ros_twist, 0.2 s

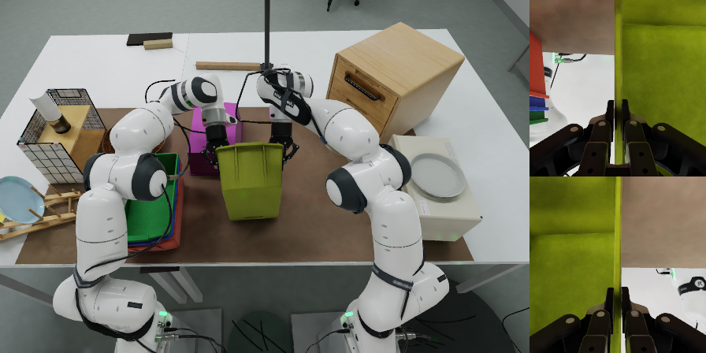R 464 -89 172, -70 3 -71, -3 -100 -2, 10. L 446 124 172, -85 -13 -52, 14 -99 1, 10. Camera -192 -17 1078, 56 -1 -83, -2 -100 0

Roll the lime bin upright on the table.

right_twist: {linear: {x: -0.039, y: 0.014, z: 0.086}, angular: {x: 0.02, y: -0.33, z: 0.00}}
right_gripper: {position: 0.000}
left_twist: {linear: {x: -0.038, y: 0.014, z: 0.084}, angular: {x: 0.03, y: -0.31, z: 0.01}}
left_gripper: {position: 0.000}
